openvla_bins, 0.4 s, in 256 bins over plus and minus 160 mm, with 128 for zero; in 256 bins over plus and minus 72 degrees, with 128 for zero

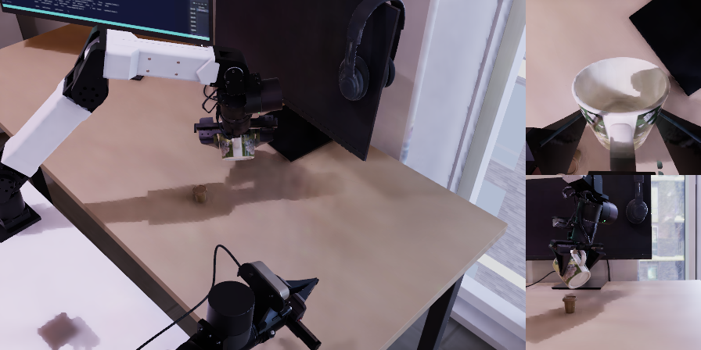R -56 -67 1263, -2 42 91, 100 -4 4, 77. Camera 862, -1 -75 -66

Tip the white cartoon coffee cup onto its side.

89 124 138 85 121 114 105
